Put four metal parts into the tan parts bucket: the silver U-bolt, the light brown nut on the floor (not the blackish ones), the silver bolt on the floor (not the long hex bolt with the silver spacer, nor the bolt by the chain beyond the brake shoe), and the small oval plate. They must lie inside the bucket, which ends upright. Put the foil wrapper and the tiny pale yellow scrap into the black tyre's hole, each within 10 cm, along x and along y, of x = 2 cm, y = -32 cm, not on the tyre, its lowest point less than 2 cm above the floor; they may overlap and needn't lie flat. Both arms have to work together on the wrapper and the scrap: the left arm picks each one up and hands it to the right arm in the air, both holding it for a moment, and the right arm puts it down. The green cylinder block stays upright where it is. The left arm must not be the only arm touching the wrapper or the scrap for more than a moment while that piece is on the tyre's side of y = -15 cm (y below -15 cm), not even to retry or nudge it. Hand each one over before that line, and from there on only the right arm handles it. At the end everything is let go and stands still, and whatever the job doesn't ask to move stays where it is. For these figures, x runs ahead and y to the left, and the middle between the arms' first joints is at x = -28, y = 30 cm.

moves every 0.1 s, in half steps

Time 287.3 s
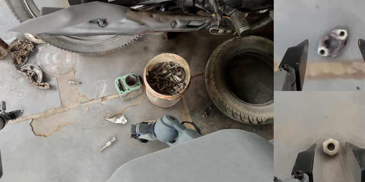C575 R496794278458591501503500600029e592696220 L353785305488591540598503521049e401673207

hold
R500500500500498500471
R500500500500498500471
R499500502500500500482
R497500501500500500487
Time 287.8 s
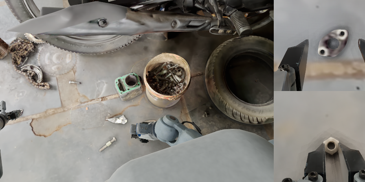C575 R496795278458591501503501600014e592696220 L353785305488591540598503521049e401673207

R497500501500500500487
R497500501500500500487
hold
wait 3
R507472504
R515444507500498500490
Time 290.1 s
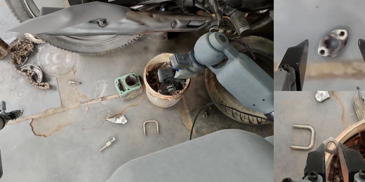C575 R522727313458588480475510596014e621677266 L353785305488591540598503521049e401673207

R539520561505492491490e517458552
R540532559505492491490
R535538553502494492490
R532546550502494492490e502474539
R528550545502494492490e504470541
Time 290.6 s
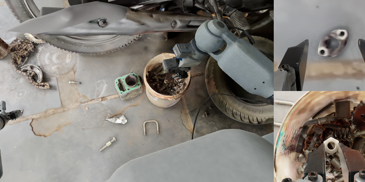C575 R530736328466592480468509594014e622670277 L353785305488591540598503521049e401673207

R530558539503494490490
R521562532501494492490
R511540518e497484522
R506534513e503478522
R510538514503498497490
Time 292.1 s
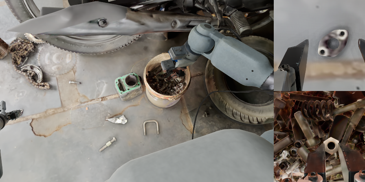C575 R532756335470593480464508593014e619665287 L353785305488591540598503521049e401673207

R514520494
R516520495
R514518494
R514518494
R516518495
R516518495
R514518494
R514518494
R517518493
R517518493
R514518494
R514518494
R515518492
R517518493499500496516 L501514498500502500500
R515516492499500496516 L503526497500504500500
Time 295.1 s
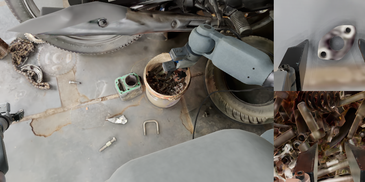C575 R534758334472594479464510593028e620663289 L353794305489591540598504518049e404675214

hold
hold
hold
L500500500500502500460
L500500500500502500460
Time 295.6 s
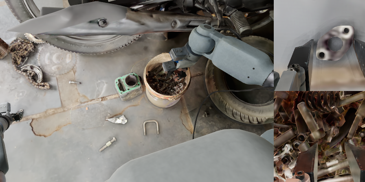C575 R534758334472594479464510593028e620662289 L353794305489591540598504517036e404675214

L498500499500500500461
L501500498500500500467
L501500498500500500467
L500500500500500500467
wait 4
R500472500 L519478500500502500490
R503444499 L537454501
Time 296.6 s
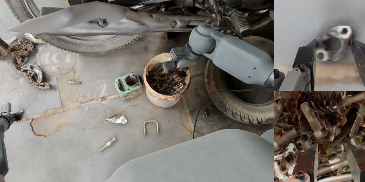C575 R535755334472594479465511593028e621661288 L355792304489591539598504517033e403675211

R498428493503500503500 L554448509500506500490
R494430486502500507500 L563452518503510499490
R490436472501500509500 L570460518503510499490
R488442465501500509500 L565462514500508500490
R485448455501500509500e535466482 L568462516500508500490
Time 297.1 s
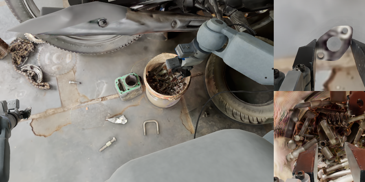C575 R533738329466592481465507594028e629654285 L370782306492592539599504512033e401672199

R482452452503500511500e536466480 L570462518502508501490e486482477
R482462444503500509500 L568466516502508501490e485480482
R478468438505502512500 L570470512499510502490
R475478433506502513500 L572472512498508499490
R478486430507502511500 L569470514501508498490
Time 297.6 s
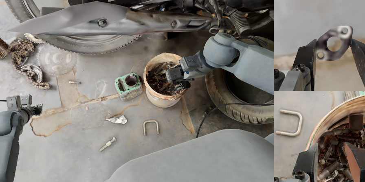C575 R528730316457589486468499595028e637647277 L387774309494592540600504506033e400670195

R475500427507502511500 L564468516502508501490e486482498
R476510429510502509500 L565472513500508500490e480478502
R480528433510504507500 L567472513499510502490
R483538436511504506500 L570470516502510501490
R489552444510506503500 L571470514502510501490
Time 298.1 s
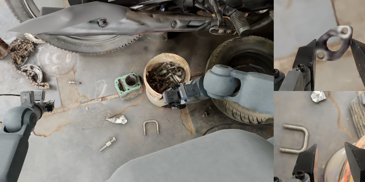C575 R524734303450587497472487595028e642645270 L401768312496591540600505500033e397667195

R490558453508506501500 L569470514500510500490e477472520
R491564462504508499500 L571470514500510500490e478472524
R492564466503508499500 L570468518501510503490
R497570476503510497500 L572470517502510501490
R498572480501510496500 L573470515502510501490
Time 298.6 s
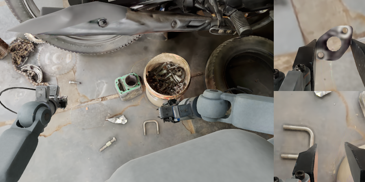C575 R521749295451587506479481596028e640653265 L418761314498591541600505493033e393662200

R499574485499510496500 L571470514502510501490
R501574490497510495500 L573470515502510501490e489484534
R502574492497510495500 L573470515502510501490e490484539
R504576495497510495500 L573470515502512501490
R504576495497510495500 L572470517502512501490
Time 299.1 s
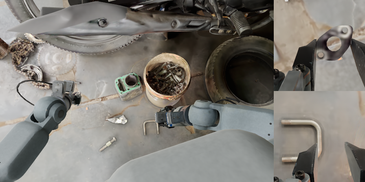C575 R520768293454588510488483598028e634665261 L436754318500591542599506485033e392660208

R505554497497506495500 L575470516502510501490
R503530497 L573470515503510503490
R502518501498502499500 L570472512502510501490
R500516500 L570472512502512501490e500490544
R500516500500502500500 L567470515503512503490
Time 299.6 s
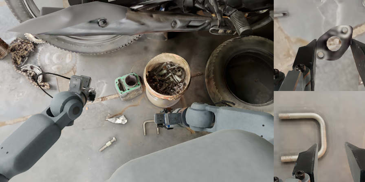C575 R521775293456589510490484598028e632669260 L453748320502590543597508477033e392659218

R500514500500502500500 L573470515504512501490
R499516496498502499500 L574470513504512501490
R501516498 L572470512504512501490
R501516498499502497500 L567470513504512501490
R501516498e493512489 L565470513505512504490e510488554
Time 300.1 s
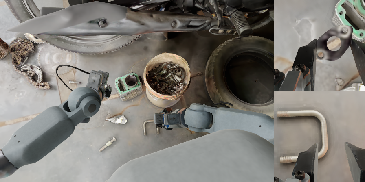C575 R521778293457590510491485598028e630670259 L469741323505589545595510469033e395660228

R498514499 L567470513505514504490e511488556
R501516498498502499500 L572468512506514502490
R500516500 L567468513506514502490
R500516500500502500500 L570470510505514504490e520490557
R500516500 L567472513505514504490e520482561
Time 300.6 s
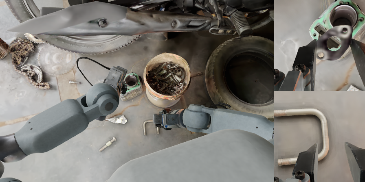C575 R521781293458590510493485599028e629673258 L485735326508587548590514460033e399658241

R501516498498502499500 L567472513508514502490
R501516498 L565472513508514502490
R498516499 L570474510505514504490e529482560
R498514499 L572476512504514501490e531474567
R498514499 L568480516504514501490
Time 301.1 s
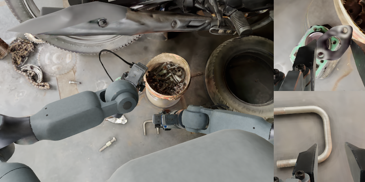C575 R521785293458590510494486599028e627674257 L505727328513585551584518449033e407655256

R500514500500502500500 L567488515504510501490
R500510500 L569500514499506497490
R498504499 L570512512494504494490e541478555
L565516513492502491490e540468557
L557526518490500491490
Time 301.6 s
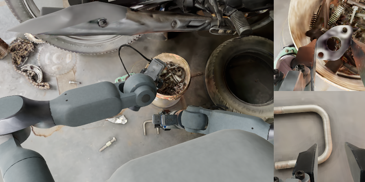C575 R520786293458590511494486599028e626675257 L522728330520586548582513444033e417653268

L554540515487496489490
L550546514485494489490
L546552513487494489490e542492532
L537558516488492492490e541486534
L525560514489494496490
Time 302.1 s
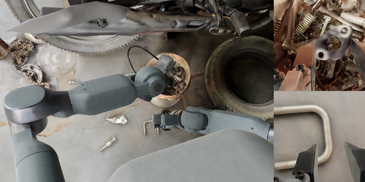C575 R520786293458590511494486599028e626675257 L536740333527589537585497447033e428654275

L513540511492496498490
L506534508
L506534506499498497490e515494511
L508536502e517492514
L501530504497498501490
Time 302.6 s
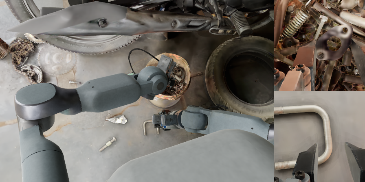C575 R520786293458590511494486599028e626675257 L538748334528589535585493449033e433655277

L502522507
L503518505
L504518501
L504516501
L504516501499500497490
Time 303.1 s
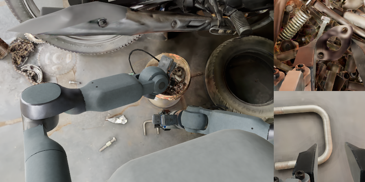C575 R520786293458590511494486599028e626675257 L539753335528590534586492449033e435656277

L503514503e508496507
L499510502e506492506
hold
hold
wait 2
R491512501490494499500 L501498503500500500516
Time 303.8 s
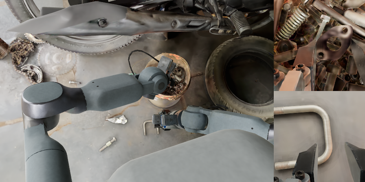C575 R520786293458590511494486599028e626675257 L539754335529590534586492449033e436655278

R485522501482492498500 L501498503500500500516
R486518512486494498500 L499498502500500500514
R493518508492496498500 L500498500500500500505
R493518502494496500500 L500496500
R494518500
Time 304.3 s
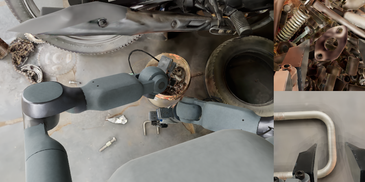C575 R517791294459591498489497599028e621679262 L539754336529590534586492449047e436655278

R495516503496498499500
R496514499 L500496500
R495514503496498499500 L500496500
R496512501 L500496500
R497506503
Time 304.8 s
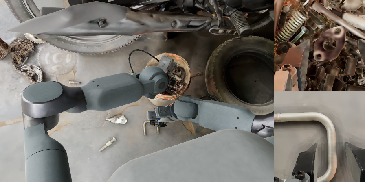C575 R516795294459591495488500599028e618680264 L540754336529590534586492449047e436655278

hold
hold
hold
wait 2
R500500500497500501472
R500500500497500501472
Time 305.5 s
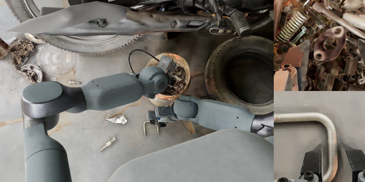C575 R515795294459591494487501599019e617681264 L540753336529590534586492449047e436655278

R501500503500500500482
R500500500500500500494
R500500500500500500494
R500500500500500500494
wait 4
R504476499 L493472496
R507452498502502501494 L487442494501502503500
R505436497 L480426496505506504500
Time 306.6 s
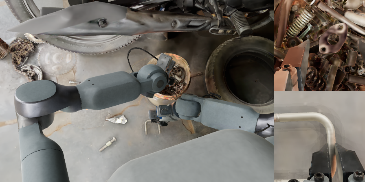C575 R517789294459591495488500599008e621678264 L537747335527590534586493449047e432651278

R501434492503500503494 L479428493507508504500
R502434492505502504494 L464438493508512507500
R503436490505502504494 L461442496510514507500
R501436490503502505494 L450450499511514510484e459430504
R500434494 L447458494513516511484e461424502
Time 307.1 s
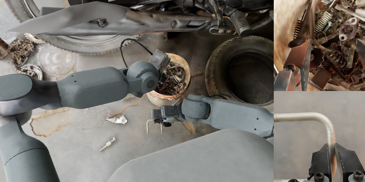C575 R519774292457590499490497599008e629671262 L526732334525589539580504440040e422639278

R504436495503502503494 L440464496515518513489
R504438495 L437472494517518514500
R504438493501502503494 L433482493519516514500
R503438499 L432492491519516514500e467442485
R504438501501500504494 L432502489519516512500e471446486
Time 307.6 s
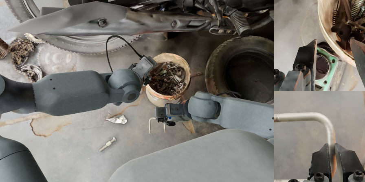C575 R521759292456590501492495600008e635663262 L510727334521583551569524432033e412626274

R504436501 L428508494521514513500
R507438504497500503494 L428522488517510512500
R504436506 L435528487515510511500
R508440515496500501494 L434534489513510511500
R505440516491500501494 L433538491511510510500
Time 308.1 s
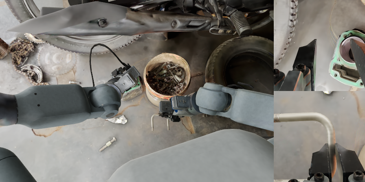C575 R523746293454589498492499600008e640655264 L494731333519576562560541431033e405622268

R508442528489498501494 L435542494508510509500
R511446531488498498494 L435542498508508509500
R511450539486498498494e497444556 L434542502505508510500
R515456545487496496494 L435544500503510511500
R513462550484496497494 L434544504501510511500e483506480
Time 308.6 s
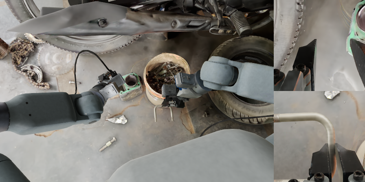C575 R525731301455588483490513599008e639641279 L478742332519574565548551428033e401621264

R516466555484496497494 L433542506501510511500e483508480
R514474561484496497494 L433544506499510510500
R511478562487494496494 L434546504496512511500
R510486566489494496494 L431544507496512513500
R510490566490494497494e468494547 L432542510496514511500
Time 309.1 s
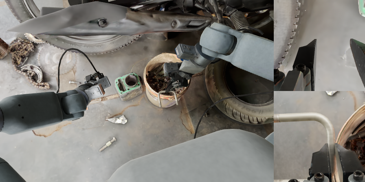C575 R528725315460586469484527595008e633641288 L463752333519577561535553423033e399621262

R512500567495492496494e469490545 L432542510494514511500
R512504567499492496494 L429544511494514513500e499508497
R511514564507492498494 L432540514496516513500e501510498
R510520562511490499494 L433542512494514511500
R510528554515490499494 L432546510493514510500
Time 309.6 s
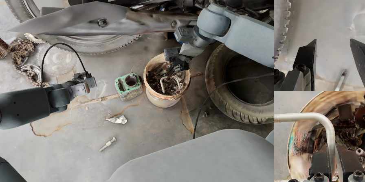C575 R530728330464588470476523594008e627641296 L447762335520581555520552417033e399622262

R506534552518490497494 L434546508493516510500
R505542544518490497494 L434546510492516512500
R500546538519490500494 L432546510492516512500
R501550530517492499494 L436544511493516510500e512530508
R502556520513492498494e490510505 L434546510491516510500e513536506
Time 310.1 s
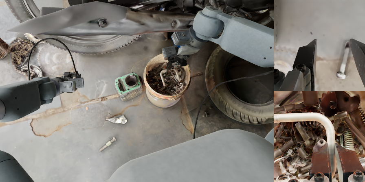C575 R531739340467593482468507595008e624643298 L431772336521587545503546411033e403627265

R499536508507496498494 L460528508494508504500
R501530504505498497494 L467522512498508506500
R497530510506498500494 L470528507496512505500
R499536504504498499494 L465532505494510506500
R502528501 L470522503496506505500
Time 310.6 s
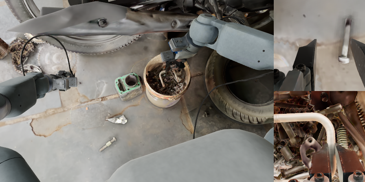C575 R530747342469594486466503594008e622645299 L423778339520589541494543410033e406633267

R498522499502498501494 L480518502497506503500
R498520499 L485522500497506503500
R499520497 L487520500
R499518497 L488518498497504501500
R500516500 L490516497496504501500
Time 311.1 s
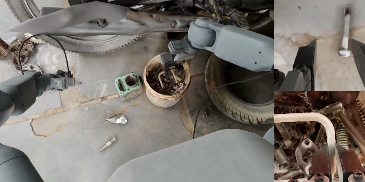C575 R530751342469594487466502594007e621647299 L420782339521590539491541409033e408637268

R501518498 L490516499
R500518500503500499494 L491516501497504501500
R499514497 L494514500
R499506496 L496508499
R499502497 L499504497
